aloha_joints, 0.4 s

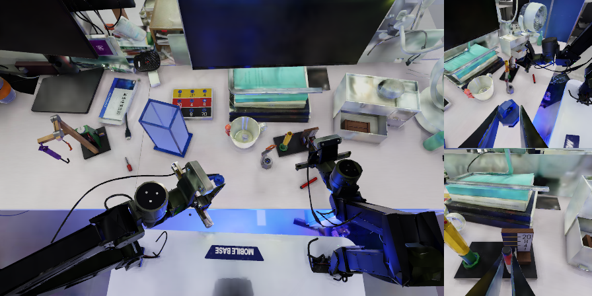R joints 5 86 16 54 -10 -3, 361 -240 75, 91 26 -31, 27 -96 1, 9. L joints -54 47 40 -12 -2 2, 176 47 247, 53 -78 -34, -83 -56 1, 25. Camera 7 5 866, 38 5 -92, 5 -100 -4
[-0.939, 0.820, 0.693, -0.201, -0.034, 0.027, 0.28, 0.088, 1.503, 0.276, 0.942, -0.175, -0.056, 0.10]

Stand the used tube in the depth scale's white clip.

[-0.939, 0.820, 0.693, -0.201, -0.034, 0.027, 0.00, 0.091, 1.504, 0.273, 0.961, -0.162, -0.045, 0.00]
